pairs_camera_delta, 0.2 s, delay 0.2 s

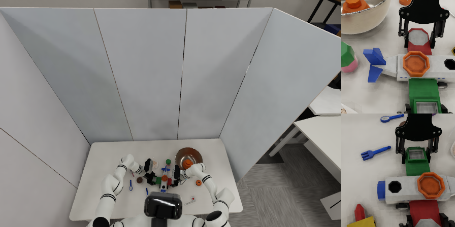R 14 509 1227, -49 54 68, 10 -75 66, 50. L -124 504 1244, 51 63 59, -11 73 -68, 50. Camera 1295, 1 -66 -75

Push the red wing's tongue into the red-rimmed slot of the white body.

R: position x=+0 y=+0 z=+0 grip=-14 | L: position x=+0 y=+0 z=+0 grip=-14
